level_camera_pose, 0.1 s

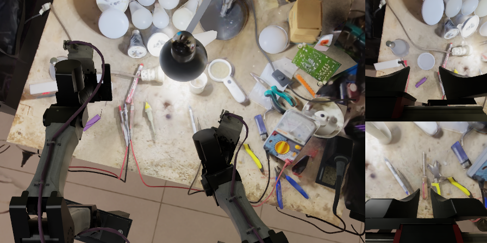R 107 1121 167, 20 76 62, 95 1 -32, 30. L -250 1036 330, 2 71 71, 100 0 -3, 86. Camera 1154, 0 98 21, 100 0 0
R527780292520576562595501468030 L438759333502571571600500497086

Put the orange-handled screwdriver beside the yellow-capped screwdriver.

R526783292519577561596500470030 L438759333502570571600500497087
